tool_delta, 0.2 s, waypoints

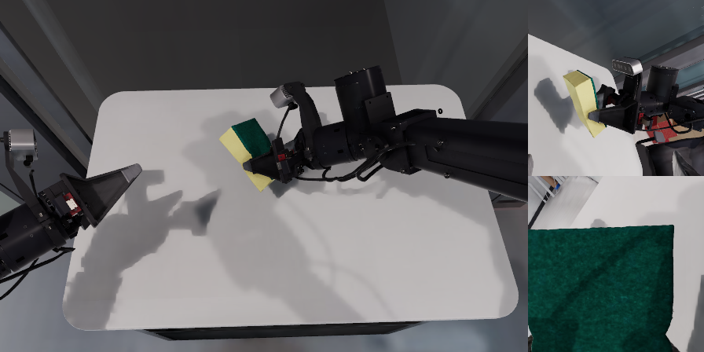R -2 542 292, -85 52 7, 45 65 62, 62. L -168 431 208, 73 20 66, 47 -84 -26, 88. Camera 641, 0 90 44, 100 0 0

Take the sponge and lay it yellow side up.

R507470500511515516478 L499506508492494490500
